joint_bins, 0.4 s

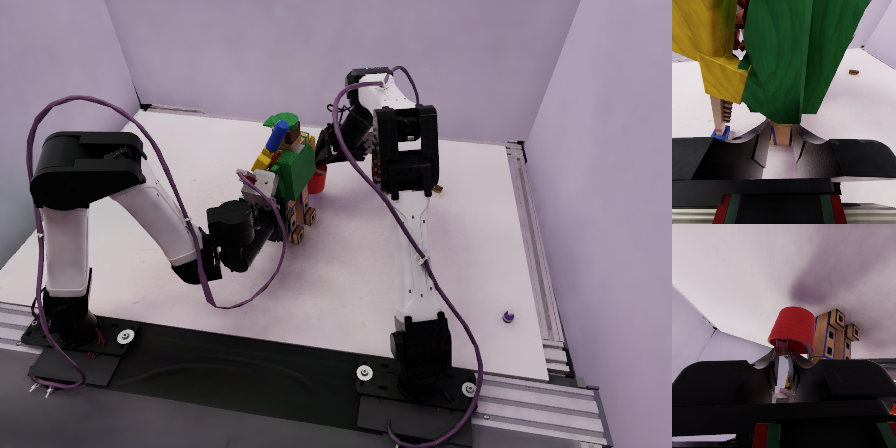R joints 18 135 126 -66 -22 88, 459 -55 111, 11 43 -89, -90 -33 -27, 16. L joints -66 110 36 72 -55 -3, 295 -8 102, 98 -19 -2, -19 -98 0, 32. Camera -346 -219 727, 70 11 -71, 15 -99 0

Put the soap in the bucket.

128 128 128 128 128 128 3 128 128 128 128 128 128 54
